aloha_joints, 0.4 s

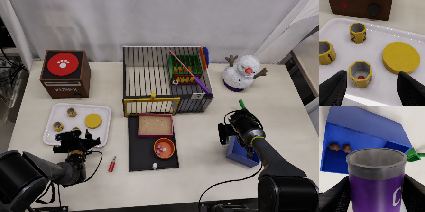R joints -2 90 -51 -39 54 -70, 281 -431 143, 11 -53 -84, 99 4 10, 58. L joints -41 104 -18 -56 -52 6, 308 234 67, 81 19 -55, 22 -98 -1, 59. Camera 3 3 867, 48 -11 -87, -3 -99 10
[-0.722, 1.813, -0.306, -0.970, -0.901, 0.099, 0.59, -0.044, 1.572, -0.882, -0.687, 0.935, -1.226, 0.58]

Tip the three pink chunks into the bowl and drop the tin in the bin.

[-0.915, 2.012, -0.341, -1.253, -1.092, -0.075, 0.52, -0.278, 1.667, -0.929, -0.578, 0.852, -1.437, 0.17]
